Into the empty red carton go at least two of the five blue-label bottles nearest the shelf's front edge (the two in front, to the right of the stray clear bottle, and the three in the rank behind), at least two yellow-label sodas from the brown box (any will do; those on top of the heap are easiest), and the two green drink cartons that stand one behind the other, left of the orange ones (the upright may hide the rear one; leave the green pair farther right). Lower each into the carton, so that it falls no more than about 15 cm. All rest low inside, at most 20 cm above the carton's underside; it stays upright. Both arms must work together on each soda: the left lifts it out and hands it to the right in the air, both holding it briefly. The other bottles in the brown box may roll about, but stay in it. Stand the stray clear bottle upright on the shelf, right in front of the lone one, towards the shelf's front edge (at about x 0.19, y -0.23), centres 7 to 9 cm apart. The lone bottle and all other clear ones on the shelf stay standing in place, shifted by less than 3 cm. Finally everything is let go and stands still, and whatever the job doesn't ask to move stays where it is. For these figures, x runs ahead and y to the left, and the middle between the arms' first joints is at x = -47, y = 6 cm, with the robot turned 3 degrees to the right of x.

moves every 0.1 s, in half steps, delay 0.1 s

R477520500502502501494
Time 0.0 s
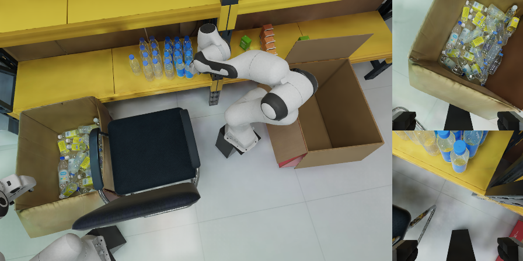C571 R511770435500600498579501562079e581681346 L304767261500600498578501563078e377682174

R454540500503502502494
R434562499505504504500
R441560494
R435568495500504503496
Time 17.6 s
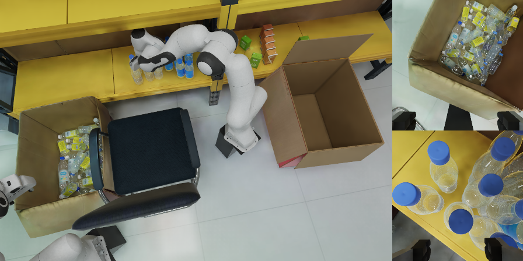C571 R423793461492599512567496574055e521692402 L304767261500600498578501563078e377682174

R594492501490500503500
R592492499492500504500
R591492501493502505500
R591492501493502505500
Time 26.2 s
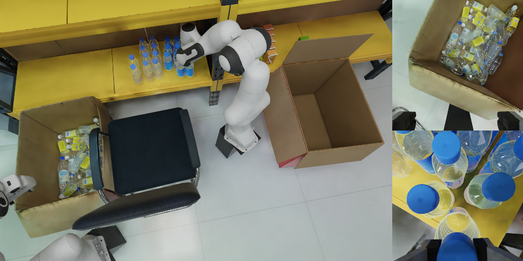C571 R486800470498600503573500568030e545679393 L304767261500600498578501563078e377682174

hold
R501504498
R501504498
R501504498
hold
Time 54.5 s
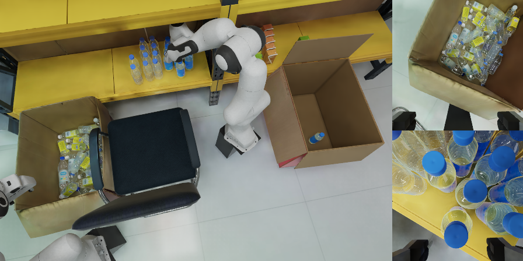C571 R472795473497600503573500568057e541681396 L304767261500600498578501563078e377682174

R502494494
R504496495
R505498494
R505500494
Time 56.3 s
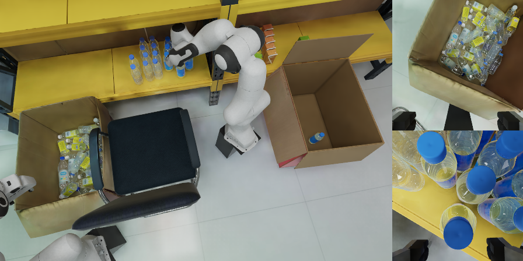C571 R473801471497600504573500568057e540682398 L304767261500600498578501563078e377682174

R492540514
R492534514
R492528514
R492524514
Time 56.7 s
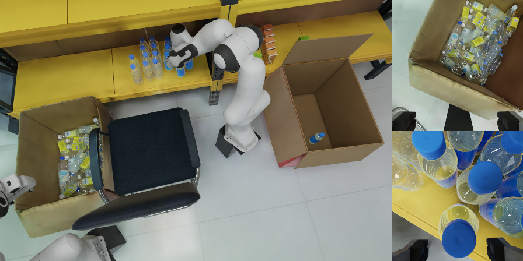C571 R473804471497600504573500568057e539683399 L304767261500600498578501563078e377682174

R492520514
R492518514
R493512512
R493506509
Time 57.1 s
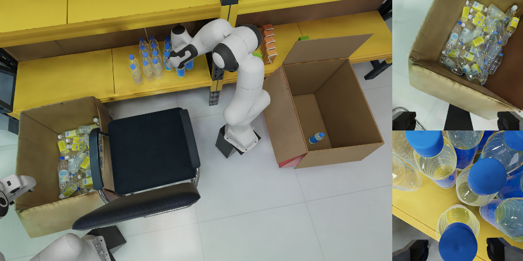C571 R473806471497600504573500568057e538684401 L304767261500600498578501563078e377682174

R495500506
R498498503
hold
R501496498
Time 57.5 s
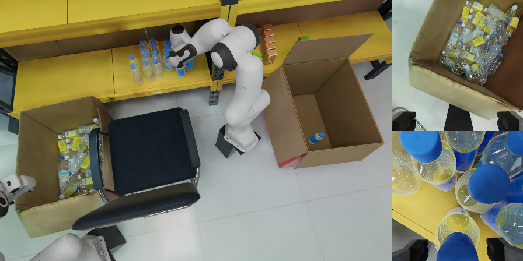C571 R471807473497600504573500568057e537685402 L304767261500600498578501563078e377682174

R502498497
R502498497
R502498497
R504498498
R504498498
R504498498
R502498497
R502498497500498500460
R502498497500498500460
R502498497500498500460
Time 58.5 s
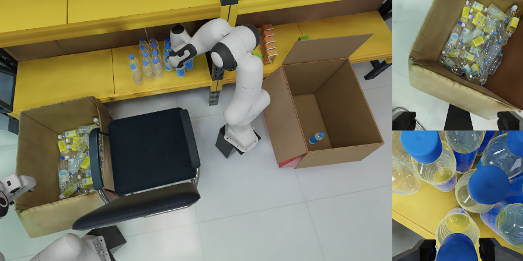C571 R471807473497600504573500568036e537685402 L304767261500600498578501563078e377682174

R502498497499500502470
R502498497499500502471
R502498497499500502471
R502474497
R502450497
R502450497
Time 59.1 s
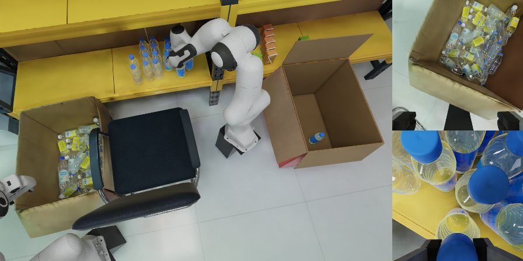C571 R472806473497600503573500568030e537685402 L304767261500600498578501563078e377682174

R501452498
R498464499
R498474499
R497482498
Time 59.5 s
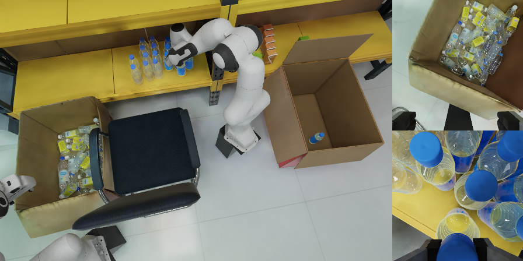C571 R472803473498600504573499568030e539683400 L304767261500600498578501563078e377682174

R497482498
R497484498
R498486499
R498490499
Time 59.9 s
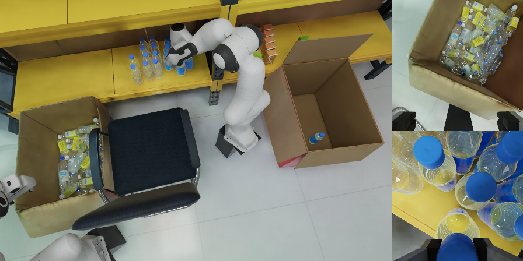C571 R472801472497600504573500568030e539683399 L304767261500600498578501563078e377682174

R500496500
hold
R503504500
R503504500
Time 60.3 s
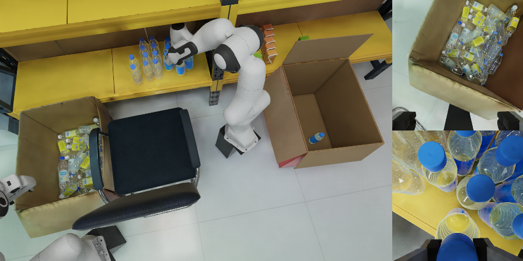C571 R472800472496600503573501568030e540682398 L304767261500600498578501563078e377682174

hold
hold
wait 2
R511492476
R527484453500502500490
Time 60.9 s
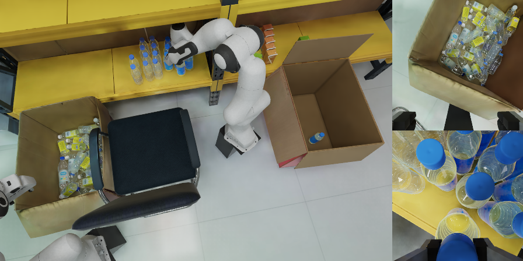C571 R472800472496600503573501568030e540682398 L304767261500600498578501563078e377682174

R540476430501504498490
R541474436
R545466431503508500490
R546462426504514501490
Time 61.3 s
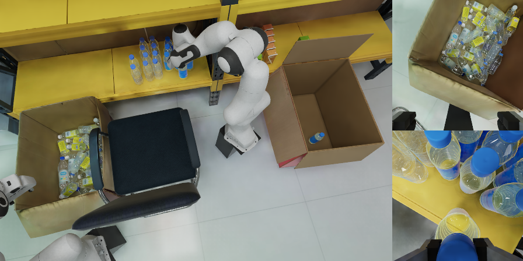C571 R476799464497600502574501568030e543680392 L304767261500600498578501563078e377682174

R548460420504518501490
R539466434503516500490
R541464433503516500490
R542460428502520501490
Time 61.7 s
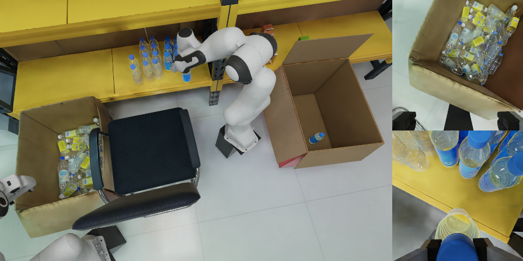C571 R483794455497600502577501564030e550676381 L304767261500600498578501563078e377682174

R544456422502522501490
R535462433503518500490
R544458438503520500490
R553458443503522500490
